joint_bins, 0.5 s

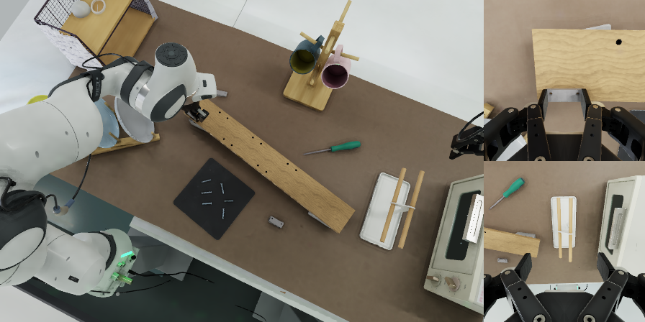R joints -1 6 6 -79 -2 82 6, 565 -369 381, -5 -5 -100, 0 -100 5, 88. L joints -6 3 -8 -130 2 134 1, 519 325 75, 0 3 -100, -24 -97 -3, 45. Camera 228 16 979, 23 10 -97, 41 -91 0

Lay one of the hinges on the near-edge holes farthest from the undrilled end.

128 128 128 128 128 128 128 255 131 127 125 127 129 129 128 13
